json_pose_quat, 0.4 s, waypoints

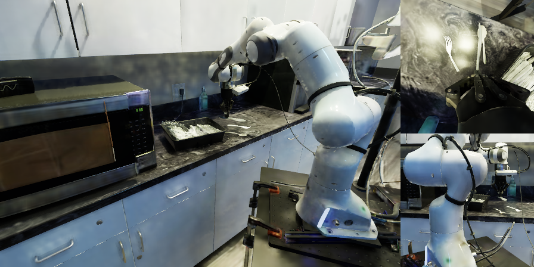R 422 -572 97, -3 0 -100, 33 94 -1, 4. Camera 230 618 511, 26 -87 -41, -96 -29 0
{"arm": {"position": [0.422, -0.572, 0.097], "rotation": [0.014, -0.166, -0.986, 0.003], "gripper": 0.004}}

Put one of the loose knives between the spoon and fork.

{"arm": {"position": [0.393, -0.583, 0.041], "rotation": [0.002, -0.041, -0.999, -0.002], "gripper": 0.000}}
